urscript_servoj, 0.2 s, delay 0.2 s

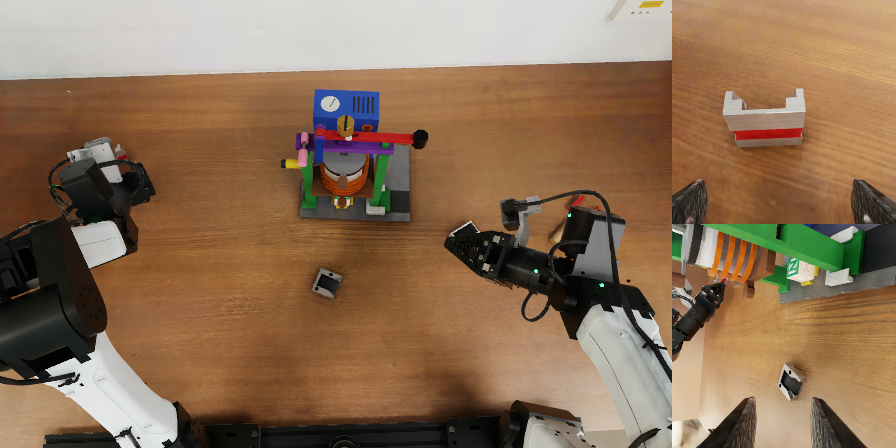R joints -14 69 34 -19 -57 20, 282 -167 154, 49 74 -46, 5 -54 -84, 27. L joints 21 122 58 32 2 2, 491 436 35, 80 28 -54, 33 -95 -1, 73. Camera 70 30 787, 37 -2 -93, -3 -100 1
servoj([-0.2394, 1.1981, 0.5888, -0.3357, -0.9994, 0.3521]) # right
rq_move(186) # right
servoj([0.3667, 2.1318, 1.0151, 0.5515, 0.0270, 0.0391]) # left
rq_move(69) # left

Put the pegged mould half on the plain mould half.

rq_move(187) # right
servoj([0.3715, 2.1510, 1.0559, 0.5646, 0.0063, 0.0138]) # left
rq_move(66) # left
